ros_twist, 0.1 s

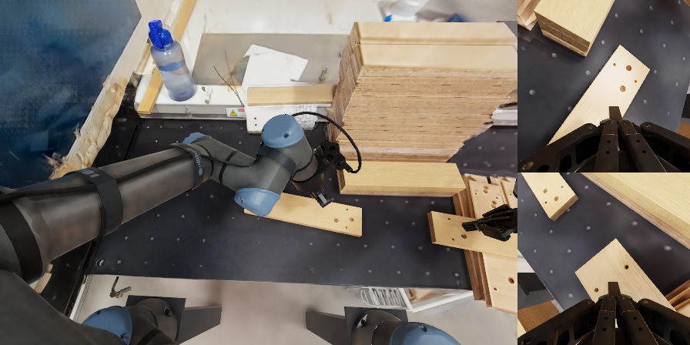R 284 -544 112, 7 45 -89, 68 -67 -28, 0. L 346 -154 111, -7 -44 -89, -86 -42 28, 0. Camera 78 4 742, 48 4 -87, 5 -100 -1

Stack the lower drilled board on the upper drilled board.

right_twist: {linear: {x: 0.005, y: 0.059, z: -0.003}, angular: {x: -0.09, y: -0.04, z: 0.16}}
right_gripper: {position: 0.000}
left_twist: {linear: {x: 0.014, y: 0.061, z: -0.003}, angular: {x: 0.07, y: -0.08, z: -0.19}}
left_gripper: {position: 0.000}
